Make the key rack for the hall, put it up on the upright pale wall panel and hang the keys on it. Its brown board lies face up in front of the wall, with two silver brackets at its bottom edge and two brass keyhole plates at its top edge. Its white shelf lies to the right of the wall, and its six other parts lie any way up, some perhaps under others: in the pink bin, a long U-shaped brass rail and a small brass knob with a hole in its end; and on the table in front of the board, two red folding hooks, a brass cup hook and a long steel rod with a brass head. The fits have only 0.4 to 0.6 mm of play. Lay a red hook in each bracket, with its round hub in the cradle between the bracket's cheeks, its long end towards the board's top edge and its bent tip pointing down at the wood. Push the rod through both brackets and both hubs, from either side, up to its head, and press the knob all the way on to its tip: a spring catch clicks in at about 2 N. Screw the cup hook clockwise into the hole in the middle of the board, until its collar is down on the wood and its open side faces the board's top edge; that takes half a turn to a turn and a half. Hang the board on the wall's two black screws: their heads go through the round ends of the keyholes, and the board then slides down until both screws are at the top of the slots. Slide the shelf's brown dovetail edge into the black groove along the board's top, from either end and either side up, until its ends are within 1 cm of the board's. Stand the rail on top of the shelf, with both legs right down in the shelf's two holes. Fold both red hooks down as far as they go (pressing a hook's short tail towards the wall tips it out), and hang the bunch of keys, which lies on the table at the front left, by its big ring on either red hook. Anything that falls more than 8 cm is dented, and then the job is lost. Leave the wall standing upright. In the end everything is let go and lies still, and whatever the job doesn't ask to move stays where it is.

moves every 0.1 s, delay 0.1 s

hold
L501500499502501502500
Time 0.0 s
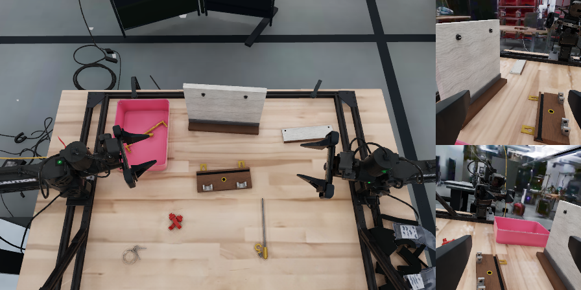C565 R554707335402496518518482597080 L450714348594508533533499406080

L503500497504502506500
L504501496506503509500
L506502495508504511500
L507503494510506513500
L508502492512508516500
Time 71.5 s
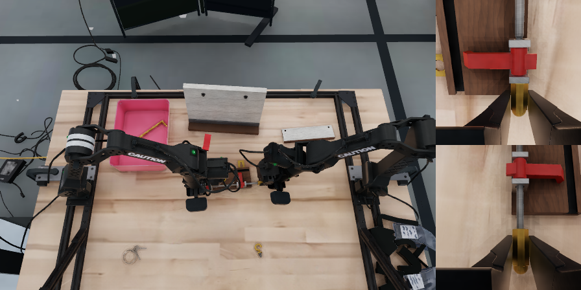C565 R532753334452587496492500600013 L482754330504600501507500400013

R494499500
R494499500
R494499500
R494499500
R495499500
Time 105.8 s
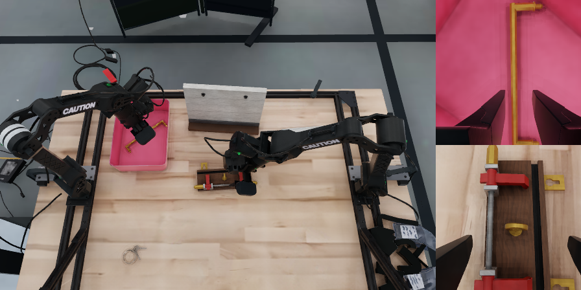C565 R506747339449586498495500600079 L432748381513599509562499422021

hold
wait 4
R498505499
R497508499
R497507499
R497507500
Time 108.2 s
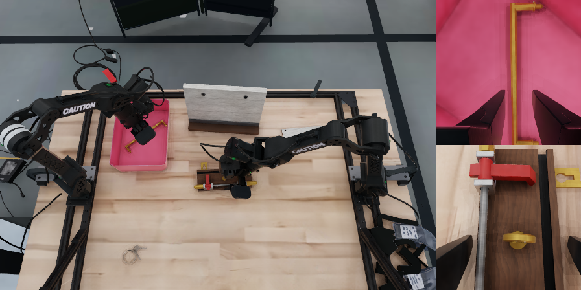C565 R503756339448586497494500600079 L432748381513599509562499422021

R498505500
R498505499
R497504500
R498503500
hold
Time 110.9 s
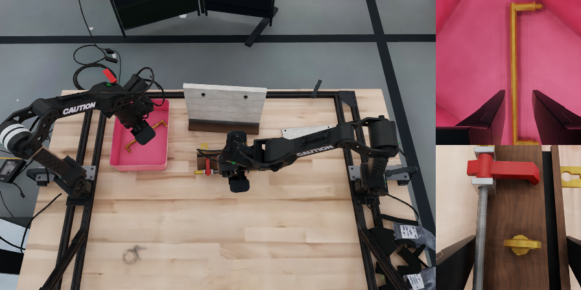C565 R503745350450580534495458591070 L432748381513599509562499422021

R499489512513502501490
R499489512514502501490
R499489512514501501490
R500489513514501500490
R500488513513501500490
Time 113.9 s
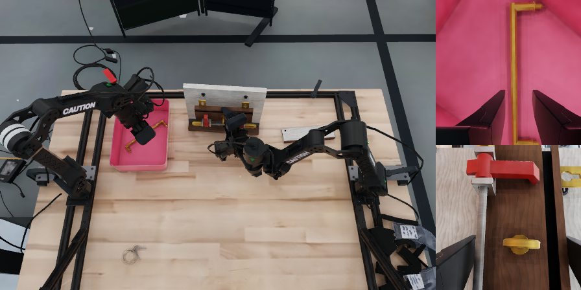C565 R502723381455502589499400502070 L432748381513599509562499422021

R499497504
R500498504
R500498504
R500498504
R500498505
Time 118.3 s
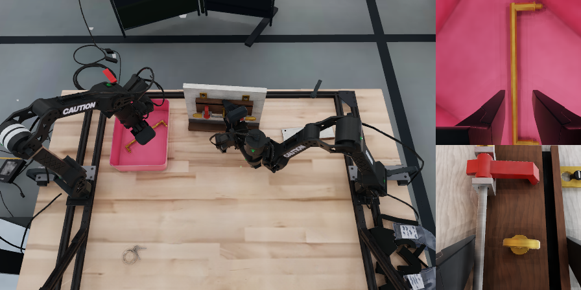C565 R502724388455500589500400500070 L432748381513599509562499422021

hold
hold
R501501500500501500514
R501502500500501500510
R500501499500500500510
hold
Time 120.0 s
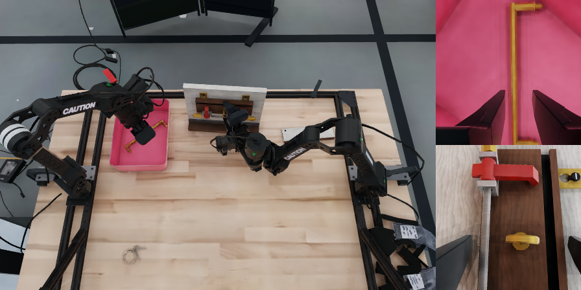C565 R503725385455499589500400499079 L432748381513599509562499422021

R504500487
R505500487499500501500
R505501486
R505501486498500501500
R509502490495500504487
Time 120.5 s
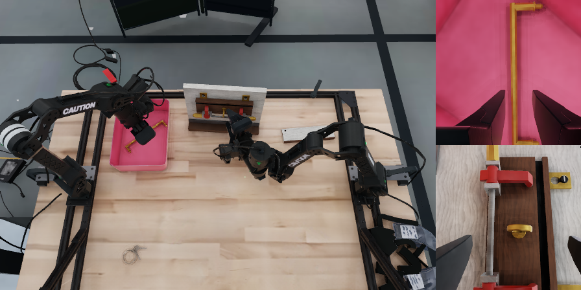C565 R506725378455500589501400500079 L432748381513599509562499422021

R511504493492499507487
R513505494491499508491
R509504495494500505500
R510503498492500506500
R512504501489500508500
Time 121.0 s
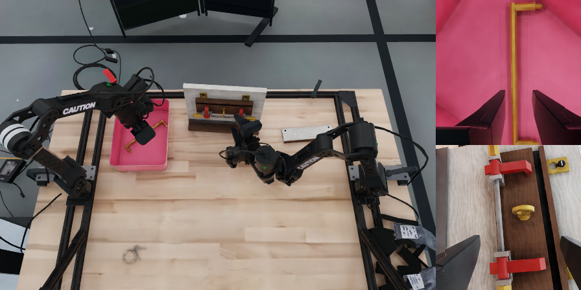C565 R511726375455506589512401513066 L432748381513599509562499422021

R512505501489500509500
R512505501489501509500
R513505501488502509500
R511504501489502508500
R511504500489502508500
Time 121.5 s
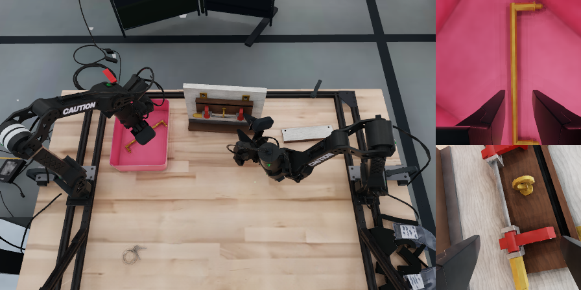C565 R518728376456517588528409532066 L432748381513599509562499422021

R513504501488502509500
R511505501490502508500
R511505501489503508500
R512505501487504509500
R510504501489504508500
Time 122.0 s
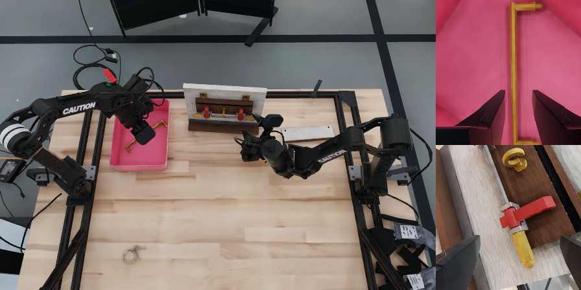C565 R523730377457528586542422546066 L432748381513599509562499422021

R510504501490504507500
R512504501488505508500
R510504501490504507500
R510504500490505507500
R512505501487506508500
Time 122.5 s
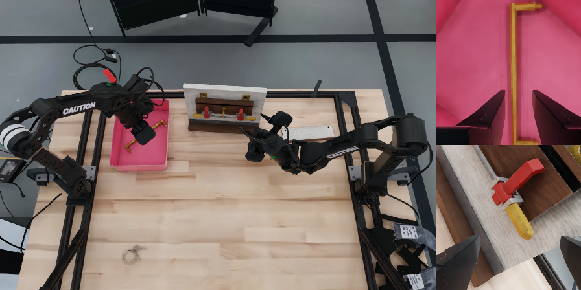C565 R529732378460537584555436554066 L432748381513599509562499422021

R509503501490505507500
R509503501490506507500
R511504501488507509500
R508502500491505507500
R509503501490506507500
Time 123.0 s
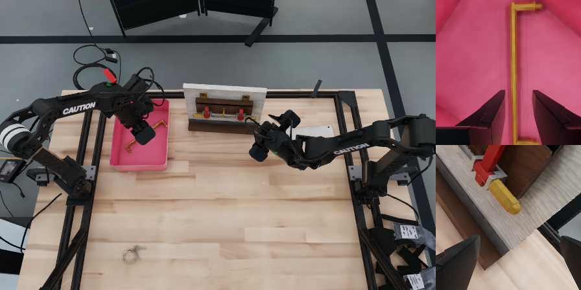C565 R534734378464548580569456557066 L432748381513599509562499422021

R511504500488508508500
R513505502485511510500
R513505501485511510500
R513505501485512510500
R513504500486513509500
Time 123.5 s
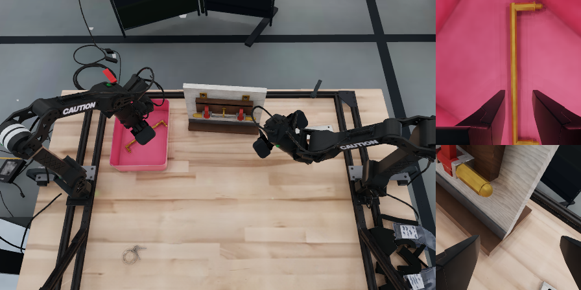C565 R540736379469560574584480551066 L432748381513599509562499422021

R513504501486513509500
R513504501486513509500
R512504501487513509500
R512504501487514509500
R512505501487514508500
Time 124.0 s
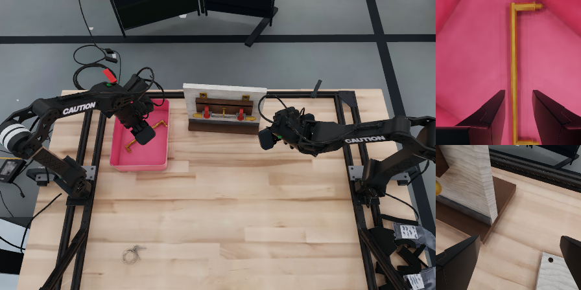C565 R547738379476572565595503532066 L432748381513599509562499422021

R513504501487515508500
R512504501488515507500
R512504501488516507500
R512504501488516507500
R511504500488516507500
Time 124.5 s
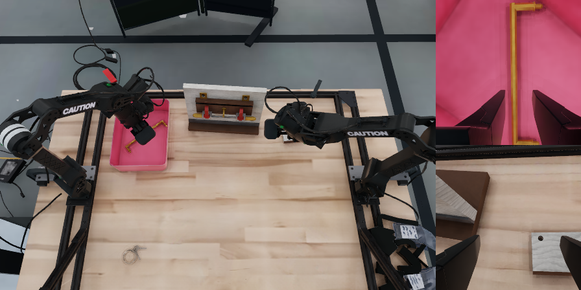C565 R554741380483582554598519502066 L432748381513599509562499422021

R511503500489516507500
R512504501489517506500
R511504501489517506500
R510503500489517506500
R511504501490517505500
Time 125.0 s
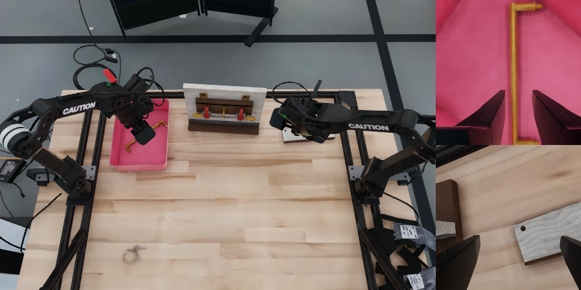C565 R560742380488590543592527470066 L432748381513599509562499422021

R512504501490517505500
R512504501490518504500
R511504500490518504500
R511504500490518504500
R510504500490518504500
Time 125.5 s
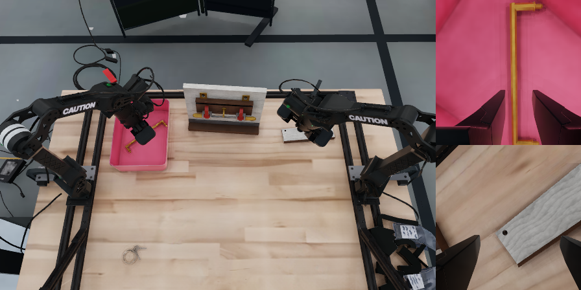C565 R566744380493595530575525439066 L432748381513599509562499422021

R510504501490518503500
R510503501491517503500
R506502500495511502500
R506502500495511501500
R506502500494512501500
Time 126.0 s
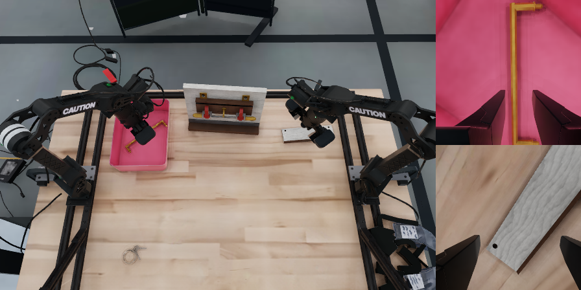C565 R570746381495598520557519420066 L432748381513599509562499422021

R507502500494512501500
R506502500495511501500
R506502501495510501500
R505502500495510501500
R505502500496509501500
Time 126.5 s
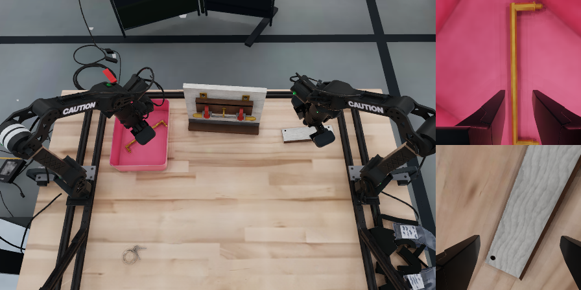C565 R573747381497599512539512409066 L432748381513599509562499422021

R504502500496508500500
R504502500496508500500
R504502500496509500500
R505501500496509501500
R504501500497507501500
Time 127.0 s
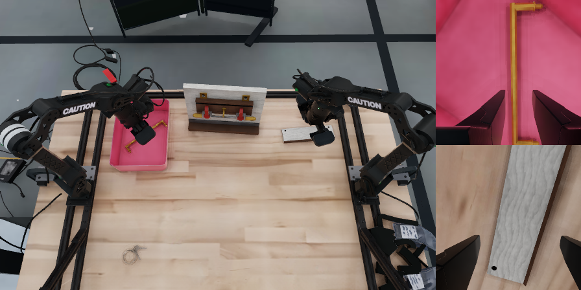C565 R575748381498600506525506403066 L432748381513599509562499422021

R503501500497506500500
R503502500496507500500
R504501500496509500500
R504502500496509500500
R503501500497507500500
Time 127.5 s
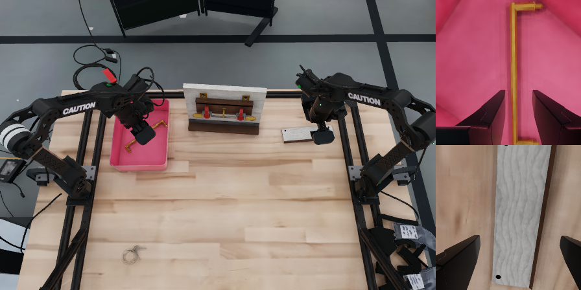C565 R577748381498600500512501401066 L432748381513599509562499422021

R502500500499503500500
hold
hold
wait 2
R500505500
R500509500
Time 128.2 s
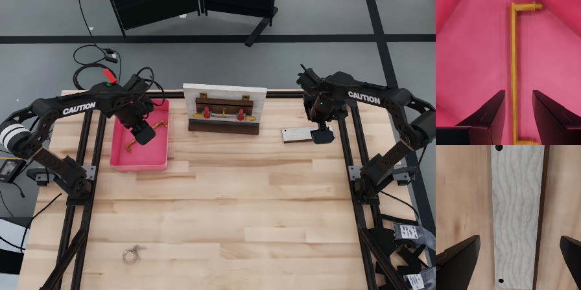C565 R578749381498600499509500400066 L432748381513599509562499422021

R499508500
R500507500
R500507500
R500508500
R499507500
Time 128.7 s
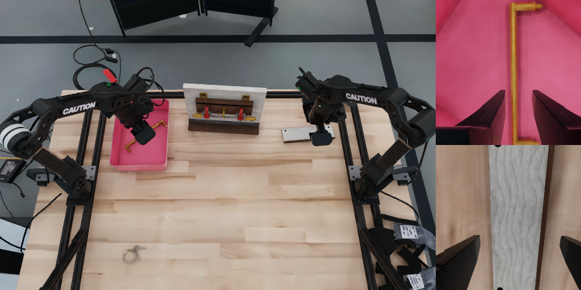C565 R578753381498600499509500400066 L432748381513599509562499422021

R500507500
R500506501
R500505501
R500504500
R500504499
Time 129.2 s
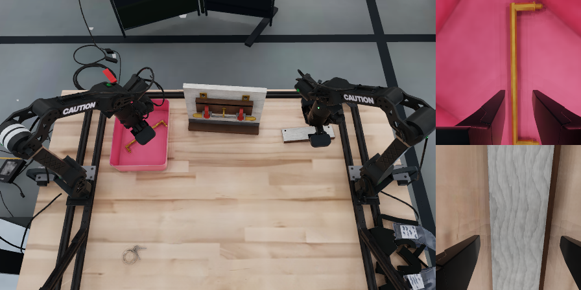C565 R578755381498600499509500400066 L432748381513599509562499422021

R500505500
R500506500
R500505500
R500504500
R500504500
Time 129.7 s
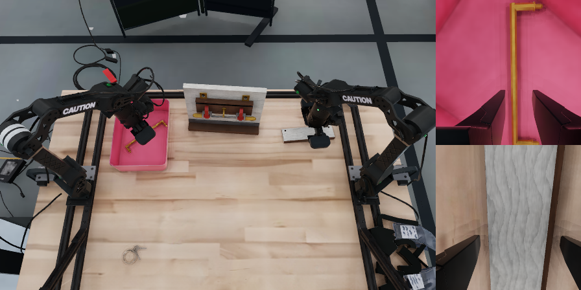C565 R578757381498600499509500400066 L432748381513599509562499422021

R500505500
R500505500
R500505501
R500504500
R500502500
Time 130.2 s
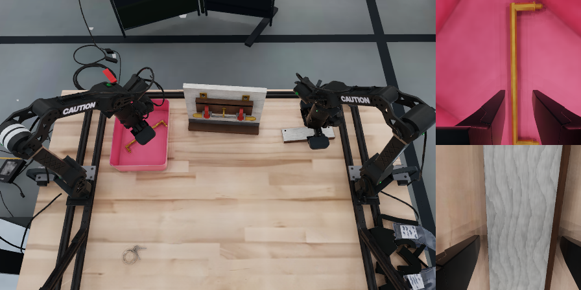C565 R578759381498600499509500400066 L432748381513599509562499422021

hold
hold
hold
R500501499500500500460
R499500500501500501460
R500500500500500501460
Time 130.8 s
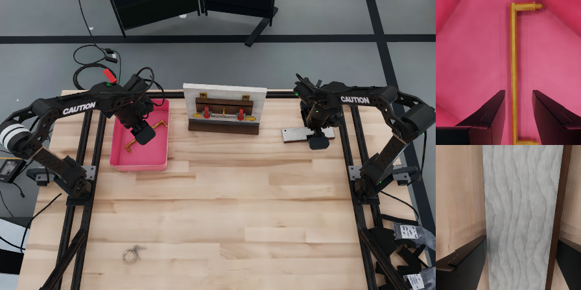C565 R578760381498600500509500400053 L432748381513599509562499422021

R501500500500500500460
R499500500500500500460
R500500500500500500460
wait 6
R500494500
R500488500
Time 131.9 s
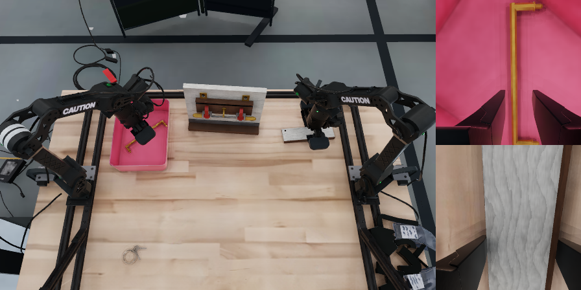C565 R578759381497600500509500400053 L432748381513599509562499422021

R498490501501485500490
R499497501501470499490
R499500501501462499490
R499499501501462499490
R500499501501463499490
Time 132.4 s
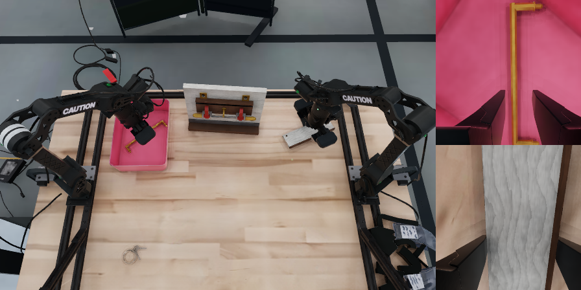C565 R578757381498600499552500414053 L432748381513599509562499422021

R500500500501463499490
R500500500501462499490
R500500500501462499490
R500502501501478500490
R499504501500492500490
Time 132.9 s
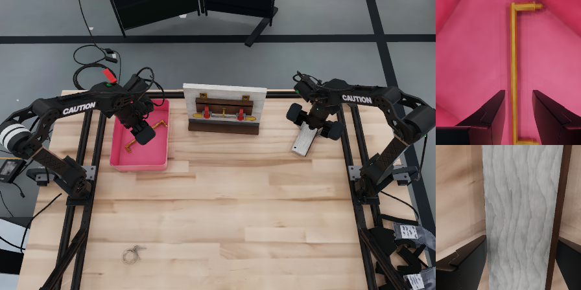C565 R578757381500600498591500459053 L432748381513599509562499422021

R499505500
R500502500
R500503500
R499504500
R500504500
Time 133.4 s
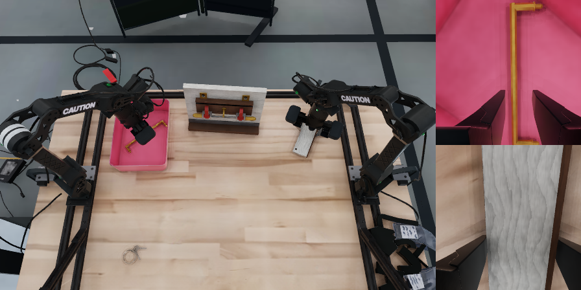C565 R577759381500600498591500458053 L432748381513599509562499422021

hold
hold
hold
hold
R499500500500500500514
R500500500500500500514
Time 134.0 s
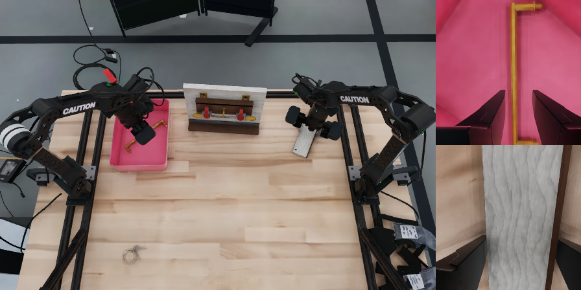C565 R577759381500600498591499458053 L432748381513599509562499422021

R500500501501500500512
hold
hold
hold
hold
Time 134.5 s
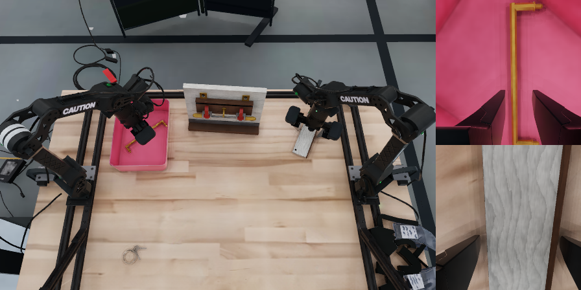C565 R578760381500600499591500458066 L432748381513599509562499422021

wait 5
R498499497507500497500
R497498494514500493500
R497498492517501490500
R498498493518501490500
R497498492518500490500
R497498492518500490500
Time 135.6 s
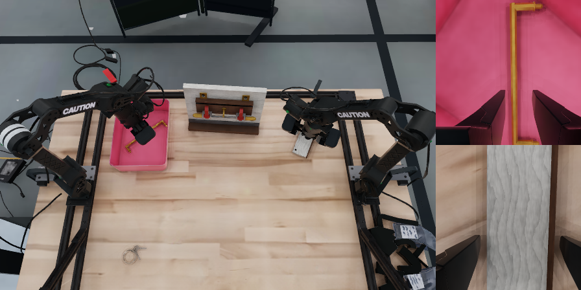C565 R576758378515595527591497459066 L432748381513599509562499422021

R497497493517500491500
R497498493516500491500
R499499495511500494500
R499498496510500495500
R499499495511500494500
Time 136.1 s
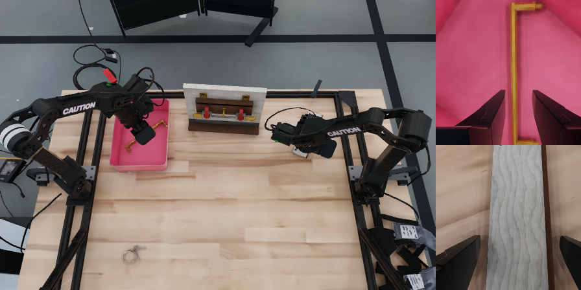C565 R575757376526583549591496459066 L432748381513599509562499422021

R498499494511500493500
R498498496510501494500
R498498497509501495500
R498498496509500495500
R498499496509500496500
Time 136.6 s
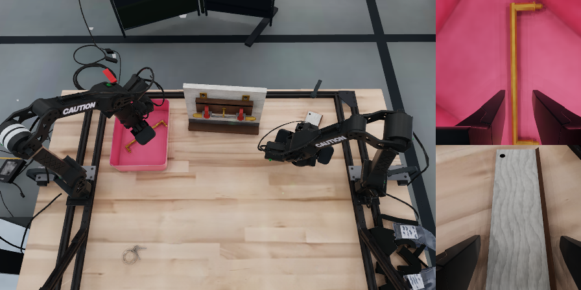C565 R574756373533570563591495458066 L432748381513599509562499422021

R499500496510500495500
R499501497512500494500
R499501497510500494500
R500502500505500497500
R501504502
